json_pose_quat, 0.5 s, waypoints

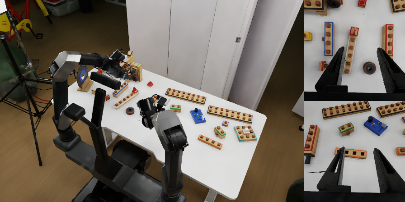R 282 -151 177, 89 -5 -46, -7 -100 -2, 48. L 380 182 196, 64 -9 -77, -2 -100 10, 58. Camera -457 -517 1042, 61 38 -69, 53 -85 0
{"right": {"position": [0.282, -0.151, 0.177], "rotation": [0.007, 0.853, -0.035, 0.521], "gripper": 0.048}, "left": {"position": [0.380, 0.182, 0.196], "rotation": [0.048, 0.940, 0.008, 0.338], "gripper": 0.058}}

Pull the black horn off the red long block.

{"right": {"position": [0.263, -0.048, 0.107], "rotation": [0.007, 0.827, -0.013, 0.562], "gripper": 0.047}, "left": {"position": [0.439, 0.064, 0.123], "rotation": [0.011, 0.963, -0.005, 0.268]}}
